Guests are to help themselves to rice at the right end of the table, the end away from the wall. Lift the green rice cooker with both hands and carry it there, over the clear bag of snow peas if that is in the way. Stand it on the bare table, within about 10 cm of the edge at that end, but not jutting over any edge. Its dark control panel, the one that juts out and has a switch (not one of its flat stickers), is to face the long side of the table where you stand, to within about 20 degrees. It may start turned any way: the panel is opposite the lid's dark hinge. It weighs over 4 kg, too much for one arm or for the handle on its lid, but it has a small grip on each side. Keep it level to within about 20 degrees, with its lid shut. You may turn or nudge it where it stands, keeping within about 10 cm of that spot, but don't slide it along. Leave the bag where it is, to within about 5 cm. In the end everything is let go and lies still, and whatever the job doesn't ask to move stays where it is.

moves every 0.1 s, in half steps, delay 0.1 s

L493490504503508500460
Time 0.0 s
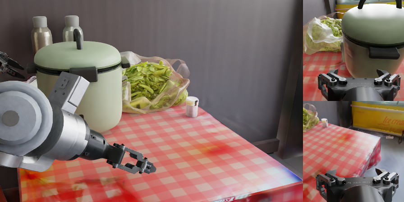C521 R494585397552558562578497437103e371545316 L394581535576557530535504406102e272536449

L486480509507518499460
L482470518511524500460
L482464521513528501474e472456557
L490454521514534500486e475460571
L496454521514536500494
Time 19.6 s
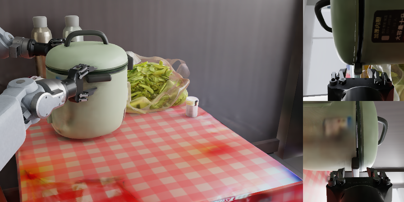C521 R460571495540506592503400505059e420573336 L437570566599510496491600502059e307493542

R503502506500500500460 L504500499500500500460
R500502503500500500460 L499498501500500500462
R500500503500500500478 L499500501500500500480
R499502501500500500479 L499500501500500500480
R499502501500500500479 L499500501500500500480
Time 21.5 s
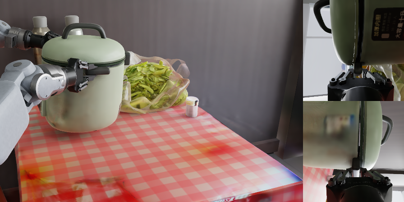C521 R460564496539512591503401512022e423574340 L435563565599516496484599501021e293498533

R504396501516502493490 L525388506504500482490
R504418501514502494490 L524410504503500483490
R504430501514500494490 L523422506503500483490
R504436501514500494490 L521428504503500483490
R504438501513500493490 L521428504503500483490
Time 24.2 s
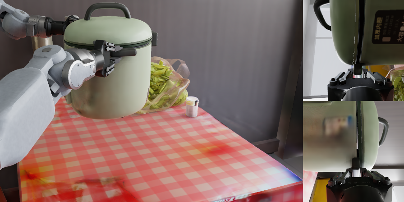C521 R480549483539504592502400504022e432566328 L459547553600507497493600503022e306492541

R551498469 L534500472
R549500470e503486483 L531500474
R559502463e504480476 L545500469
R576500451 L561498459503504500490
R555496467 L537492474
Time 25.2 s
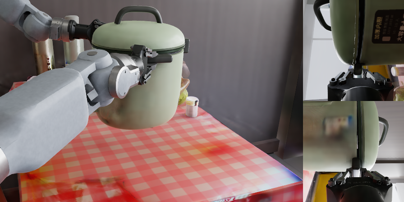C521 R505548466539506592503400506022e436555316 L483548536599510496490600501021e335486550

R563498459 L548494474
R580498447 L562494463
R558494464 L539490480506502497490
R558494464 L538492481
R565496457 L548494477
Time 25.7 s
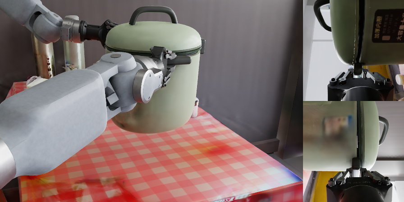C521 R516548459539506592503400506022e438551313 L494548529599510496490600500021e347486551

R582494446 L561490464506504497490
R561490461501506499490 L539486480506504497490
R561492461501506499490 L539490483506502497490
R568494457 L552496476
R586492444 L565494466506502497490
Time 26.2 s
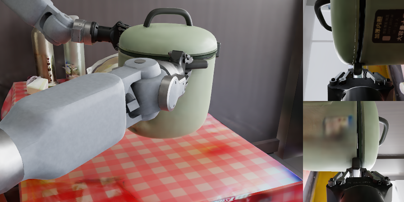C521 R526549451539507592503400506022e440548312 L505548521599511495489599500022e359486550

R563484461 L541486481506502497490
R562488460 L542490483506502497490
R568498454 L554500477506500497490
R586502444 L566504467506500497490
R577514450 L555518473506502494490
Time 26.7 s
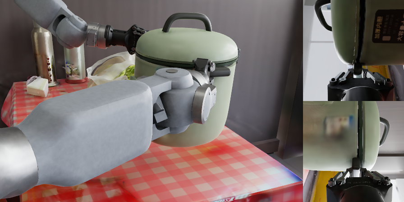C521 R537551444539507592503400506021e443546311 L515550514599511495489599500022e371488548

R568528457 L548534480506502494490
R558544461 L541546484506500497490e562520474
R544552470 L527554493507500499490e552516476
R532548479 L516548501507502496490
R521526487e513490499 L507528510507502496490
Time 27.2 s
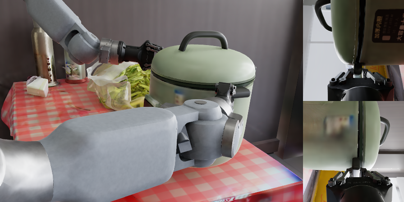C521 R548563437540507592502400507021e446548314 L525562506599511496489599500022e387495542

R521520487e514484494 L506522508507502496490e523502489
R521514487 L507518507508502494490e527498484
R523506486 L509508508507502496490
R518504487 L504508510507502496490
R517502486e510486493 L501508510507502496490
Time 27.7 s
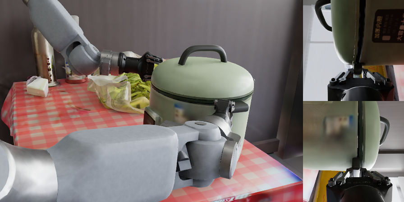C521 R548571437540507592502400506021e447548315 L525570506599511496489599500022e392497540

R517502486e513480490 L501510510507502499490e518490490
R515506484 L500514508507502499490e521484487
R517510483 L500516508508502500490
R514512483 L496522510507502501490
R514514483497504503490 L494526509506502503490
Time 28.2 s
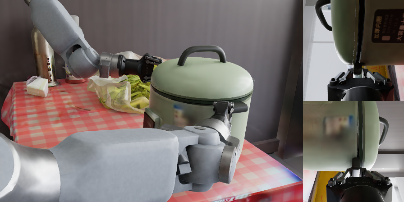C521 R548571437539504592501400504021e448546314 L525570507600508496492600500022e394496538

R513518482496504504490e507482490 L493530510506502503490e515494490
R513520482496504504490e510480490 L493534510507502504490e520490489
R514522480496504504490 L494532509509502506490
R515520482496504504490 L494532509506502506490
R515520482496504504490 L494532509506502506490
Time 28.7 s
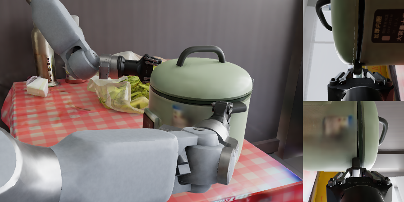C521 R547571437539504592502400504021e448545313 L525570507600507495493600500022e396495537

R515520482494504503490 L494532509506502506490
R515520482494504503490 L494532509507502507490
R515520482494504503490 L494532509507502507490
R515520482494504503490 L494532509506502506490
R515520482494504503490 L494532509506502506490
R515520482494504503490 L494532509506502506490
R517520474494504503540 L486532517507500507540
R518520467494502503540 L480532526507498507540
R514520457494502503540 L469534526506498508540
R508534449492504506539 L455550520506500511536
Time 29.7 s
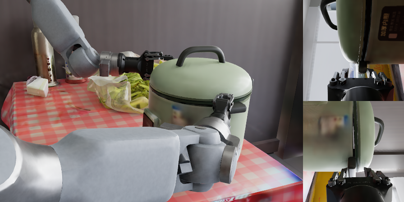C521 R547568436538502592501400502050e448543312 L525566509600504496496600500054e395493537

R495534431490504507526e494444458 L431556510504502513523e485484510
R485528418492504506515e490426448 L414554510506500514513e475476514
R495534436490504504500 L434558507504502516500
R494526441489504506500 L436548505503502514500
R493508431490504504500 L428532507504502513500
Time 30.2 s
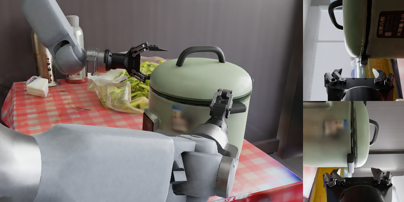C521 R543567425538502592502400501082e446533304 L514564510600504497496600500083e390488540

R494504429490502504500 L424530509504502516500
R498520451490502504500e501444479 L448544505504502516500
R500494452490504504500e498428476 L448518505504500513500
R495462442490504504500 L436488507504500513500
R500478458492502503500 L451506507503500514500
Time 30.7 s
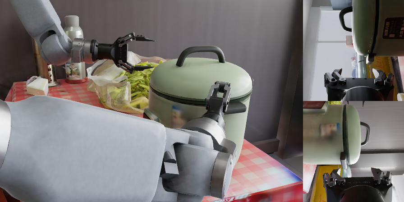C521 R539558415538502592502400502082e444519298 L504554511600504497496600501083e381481544

R508514472493504504500 L472546503503502514500
R511534480492504506500 L479566507503500514500
R514532480490504504500 L480564511503500514500
R515532482493504504500 L482562510503500514500
R515530482493504504500 L483560511504500513500
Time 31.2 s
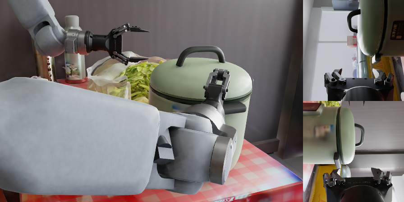C521 R538554413538503592502400503082e441516295 L501551510600505496495600501083e377476544

R510524487494502503500 L487540510503500508500
R506512491 L493522507
R503506494 L496512504
R500506497 L499508501
L499506501
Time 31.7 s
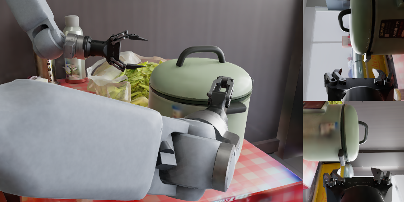C521 R539557411539506592503400505082e441515295 L499557511599509496491600502083e377477545

hold
hold
hold
hold
hold
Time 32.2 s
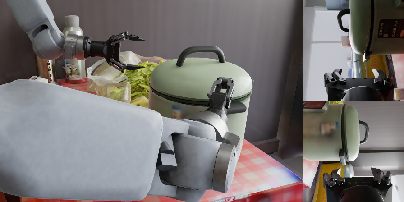C521 R540558410539506592503400505082e441515295 L499557511599510496490600502083e377477545

hold
hold
hold
hold
hold
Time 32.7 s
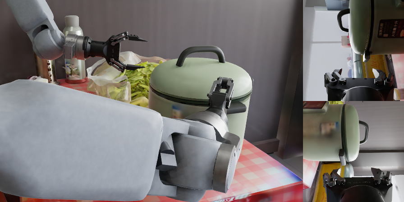C521 R540558410539506592503400505082e441515295 L499557511599510496490600502083e377477545

hold
hold
hold
hold
hold
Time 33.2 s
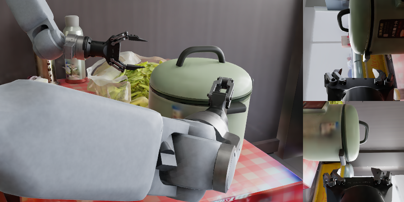C521 R540558410539506592503400505082e441515295 L499557511599510496490600502083e377477545

done
